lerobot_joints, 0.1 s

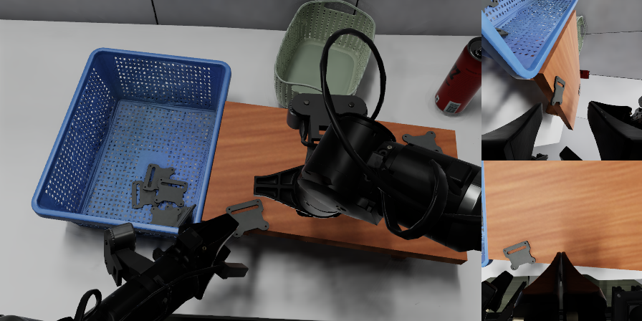R joints 54 92 -71 -17 64 62, 231 -66 184, 31 -1 -95, -2 -100 0, 0. L joints -72 89 -10 -40 -59 -79, 185 43 147, 71 -62 -32, 25 -21 95, 57. Camera -2 11 691, 48 2 -88, 5 -100 0
{"right_j1.pos": 54.3, "right_j2.pos": 92.1, "right_j3.pos": -70.8, "right_j4.pos": -17.1, "right_j5.pos": 64.2, "right_j6.pos": 62.5, "right_grip.pos": 0, "left_j1.pos": -72.0, "left_j2.pos": 88.5, "left_j3.pos": -9.7, "left_j4.pos": -40.2, "left_j5.pos": -58.6, "left_j6.pos": -79.2, "left_grip.pos": 57}

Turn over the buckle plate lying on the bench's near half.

{"right_j1.pos": 54.3, "right_j2.pos": 92.1, "right_j3.pos": -70.8, "right_j4.pos": -17.1, "right_j5.pos": 64.2, "right_j6.pos": 62.5, "right_grip.pos": 0, "left_j1.pos": -72.0, "left_j2.pos": 93.4, "left_j3.pos": -14.0, "left_j4.pos": -43.5, "left_j5.pos": -59.0, "left_j6.pos": -78.9, "left_grip.pos": 58}
